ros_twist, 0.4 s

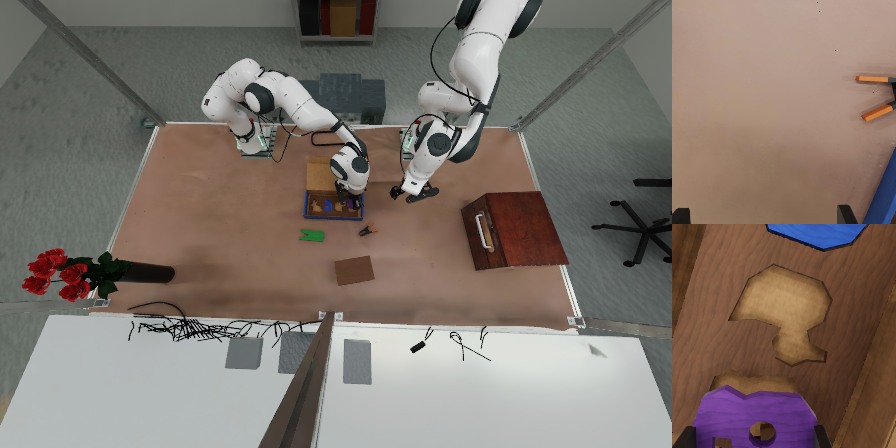R 399 108 58, 0 -2 -100, -96 -28 1, 66. L 443 321 240, 0 0 -100, 33 -94 0, 79. Camera 854 35 1063, -31 -2 -95, -2 100 -1

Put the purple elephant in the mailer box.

right_twist: {linear: {x: 0.001, y: -0.004, z: -0.034}, angular: {x: 0.00, y: 0.00, z: 0.00}}
right_gripper: {position: 0.025}
left_twist: {linear: {x: 0.000, y: 0.000, z: 0.000}, angular: {x: 0.00, y: 0.00, z: 0.00}}
left_gripper: {position: 0.080}
